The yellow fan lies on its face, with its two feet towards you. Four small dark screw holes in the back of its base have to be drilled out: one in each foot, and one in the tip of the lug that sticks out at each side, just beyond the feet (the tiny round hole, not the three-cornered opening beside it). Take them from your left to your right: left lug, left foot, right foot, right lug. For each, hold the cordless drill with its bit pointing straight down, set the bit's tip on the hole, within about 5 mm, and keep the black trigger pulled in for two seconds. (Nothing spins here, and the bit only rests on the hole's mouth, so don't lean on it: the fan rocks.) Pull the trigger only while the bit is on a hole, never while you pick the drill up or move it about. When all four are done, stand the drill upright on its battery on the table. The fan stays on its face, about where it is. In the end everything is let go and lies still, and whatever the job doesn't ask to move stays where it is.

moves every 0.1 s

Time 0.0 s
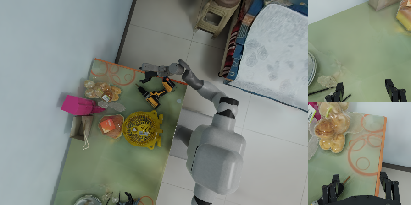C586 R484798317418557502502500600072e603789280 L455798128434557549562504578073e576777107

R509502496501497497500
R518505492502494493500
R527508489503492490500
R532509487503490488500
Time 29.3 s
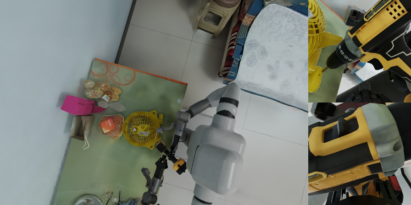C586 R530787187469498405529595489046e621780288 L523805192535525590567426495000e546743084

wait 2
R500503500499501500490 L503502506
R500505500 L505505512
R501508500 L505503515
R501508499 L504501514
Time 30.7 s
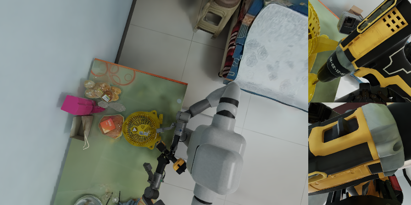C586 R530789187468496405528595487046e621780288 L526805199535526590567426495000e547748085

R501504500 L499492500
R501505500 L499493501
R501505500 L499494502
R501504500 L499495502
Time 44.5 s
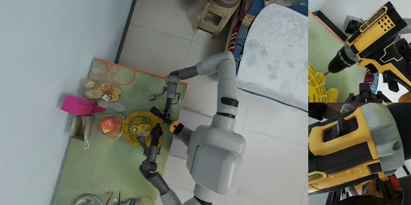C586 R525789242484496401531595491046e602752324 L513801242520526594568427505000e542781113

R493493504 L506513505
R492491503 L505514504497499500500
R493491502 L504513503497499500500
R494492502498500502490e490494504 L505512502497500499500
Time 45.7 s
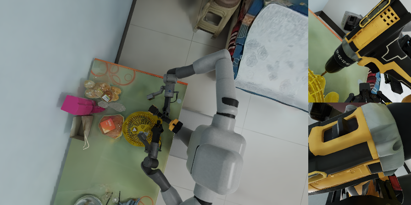C586 R523789244486495401530595490046e597750326 L514804246518527595568427507000e543783116

R497496500 L502505499
R499497500 L501503499
R499498500
hold
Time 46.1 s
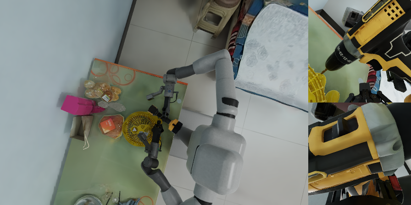C586 R522787243486493401530595489046e597750326 L514805246519528594568427508000e543783116

hold
hold
R500502500 L502503507
R500505500 L503505513
R500507500 L503503516
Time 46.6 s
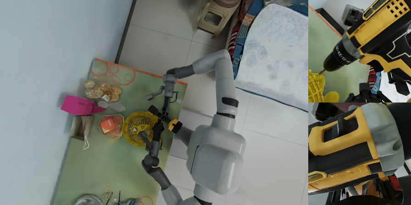C586 R522788243486494401529595490046e596750326 L515807249519529594568427508000e543785118

R500506500e493496502 L501502514
R500504499e492492504 L500501509
R500503500 L500499507
R500502501 L499498507
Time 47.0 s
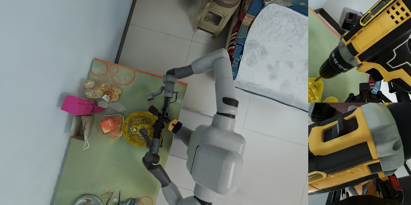C586 R522790243486493401529595489046e594749326 L516808252519528594568427508000e543786121

R501502501 L499495506
R501503500 L498493503
R501503500e493492503 L498491502
R501502500e492491504 L498492502
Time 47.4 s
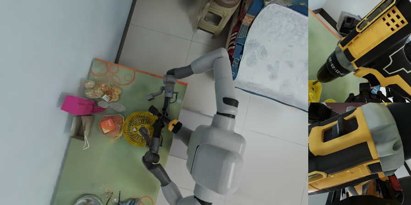C586 R522790243485493401529595489046e593748327 L516807253519529594568427509000e543786122

R501502501 L499493502
R501502501 L499492501
R502502500 L499490501
R502503500 L499491502
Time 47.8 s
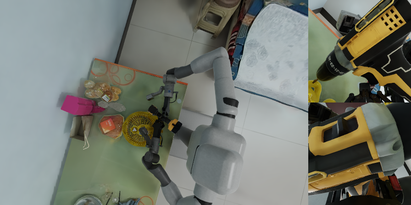C586 R522789243485493401529595489046e592747327 L516806253519530594568427509000e543786122

R502504500e495494502 L499492502
R503504500e495494502 L499493502
R502503500 L498492503
R501502500 L498493503
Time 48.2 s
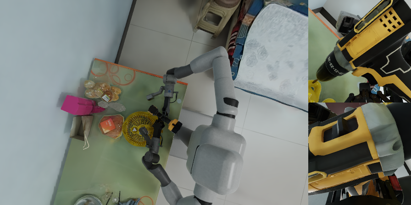C586 R522790243485493401529595489046e591746328 L516806253519530593568427509000e543786122

R501502500 L498493502
R501502500 L498494502
L498495502
L499497501
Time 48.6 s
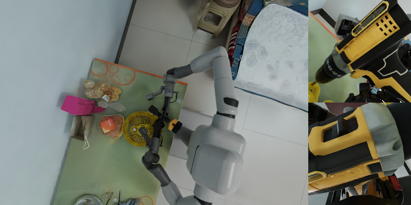C586 R522790243485493401529595489046e591746328 L516805253519529594568427509000e543787123

L499498501
L499498501
L499498500
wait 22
R500499500 L500504500
R500497500 L500509500
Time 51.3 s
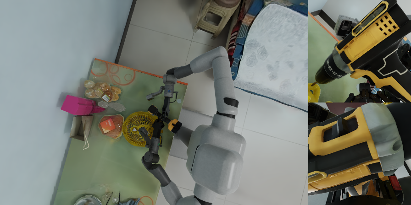C586 R522790244485493401529595489046e591746328 L515804253519528594568427508000e543786122

R500495499 L501510498
R501492499 L502509495
R500489501501500502490 L500505485
R499487504501501504490e500485505 L498503477497500499500
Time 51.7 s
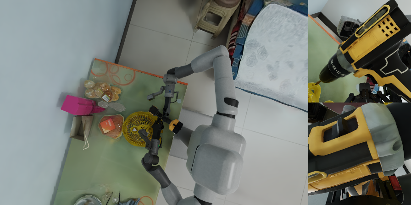C586 R524790243486496401529595492046e592743329 L514802251518525595569427506000e543785120

R497488508504504510490e505482506 L498502474497500499500
R494483510505505514490 L501507473495500499500
R494483512506506516490 L501507474495500499500
R495484513506506518490 L501507476495501499500
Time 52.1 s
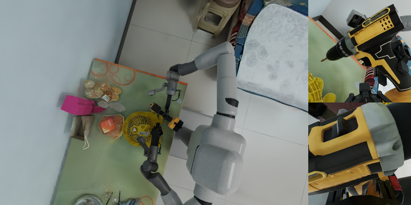C586 R524789248480506402511599503046e596736331 L512797242517524595569428506000e544781112

R496486513507505518490 L501508477495501498500
R497488513508504517490 L500507477495500498500
R497490513508504517490 L500507477495500499500
R497492513508504517490 L501507478495501499500
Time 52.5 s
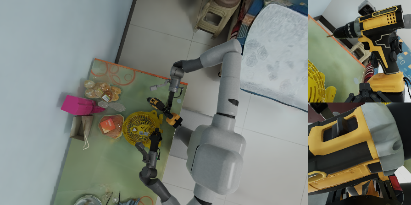C586 R524789252474514404492598517046e602730331 L511793235517525595569428506000e545777107

R498496513509503517490 L501507479495501498500e505491488
R498499513509502517490 L500507479495500498500
R497502512509502517490 L500509482495500498500
R498505512509502517490 L501510484495501498500
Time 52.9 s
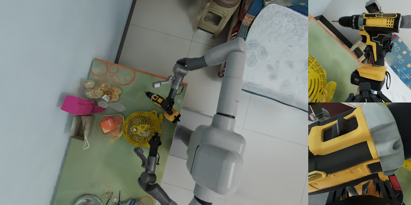C586 R525794259466524409469588535046e606725331 L510789228518525595569428506000e546773102

R499509512511501516490 L502511487495501498540
R499510512511501515490 L502513490495500499540
R498509512511500516490 L503515493496500498540
R498509512512499516490 L502515494496500498540
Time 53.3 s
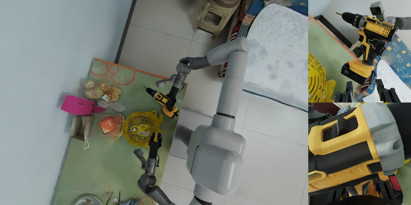C586 R526802264460534415452571551046e608723331 L510788227518525595569428506048e546772101

R498510513512499515490 L502516495495500498531
R498510513512499515490 L502516495495500498517
R498511512513499515490 L503516496495500498505
R497511512513498514490 L503516496496500498500
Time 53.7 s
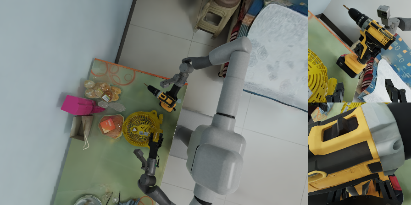C586 R527810270455543422439549562046e609721330 L510790226518527595568428507072e546771100

R497512510512498513490 L502511497497500499500
R496512509510498512490 L501507498
R497506505506499508490 L501504499
R495504501502499505490 L501502499
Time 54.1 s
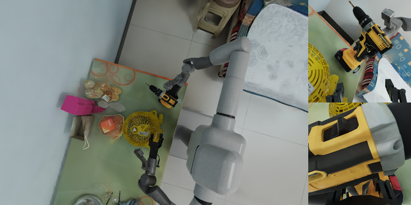C586 R527817274452549427433533567046e609722330 L510792225518528594568427509072e546771100

R494504500501499504490 Le496497498
R495504500500499504490 Le496497498
R495502500500500504490
R494500500500500504490
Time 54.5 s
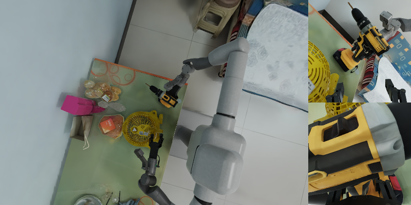C586 R528821274451549428432530567046e607724331 L511793225518529594568427509072e546771100

R494498500500500503490
R494496499499500503490
R494497499499500503490
R494498499
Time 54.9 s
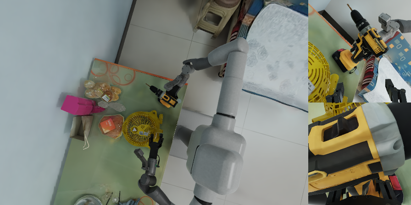C586 R527822274451549428432529567046e607725331 L510792225518529594568427509072e546770100

R494498499
R495499500
R496499500
R497498500
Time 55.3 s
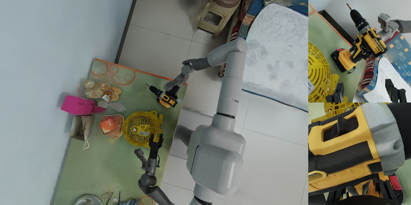C586 R527823274450548428431529567046e606726331 L510792225518529594568427509072e546770099

R498498501
R498498501
R497498501
R497498501
R498498500
R498498500
R498498500
R498498500
R498499500500500500527
R499499500500500500527
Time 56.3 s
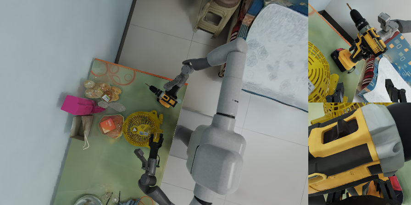C586 R526822274450548428431528567057e606726331 L510792225518529594568427509072e546770099

R500499500500499500523
R502501500500499500506
R501502501
R501502500
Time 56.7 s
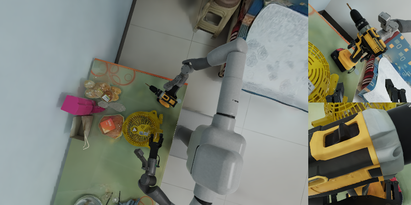C586 R526822274450547428431528566072e607726331 L510792225518529594568427509072e546770099

hold
R507495509
R513489518
R518482528
R521477532
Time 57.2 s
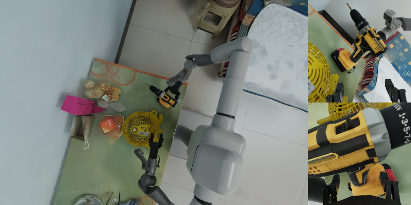C586 R531816282450547427430529566072e610720330 L510792225518529594568427509072e546770099

R522470534
R521464533
R510477520
R502493507
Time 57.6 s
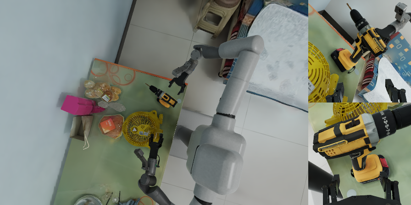C586 R538806292450548428431529566072e615709328 L510792225518529594568427509072e546770099

hold
hold
hold
hold
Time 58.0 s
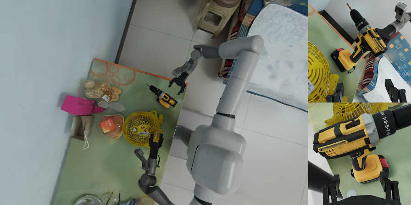C586 R538806292450547427431528566072e615709328 L510792225518529594568427509072e546770099

hold
hold
hold
hold
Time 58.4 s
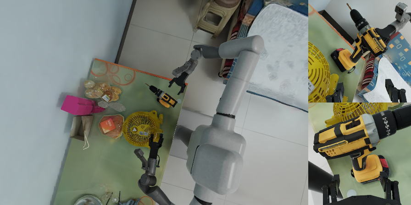C586 R538806292450547427431528566072e615709328 L510792225518529594568427509072e546770099

hold
hold
hold
hold
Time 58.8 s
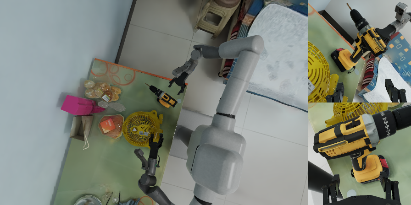C586 R538806292450547427431528566072e615709328 L510792225518529594568427509072e546770099

done
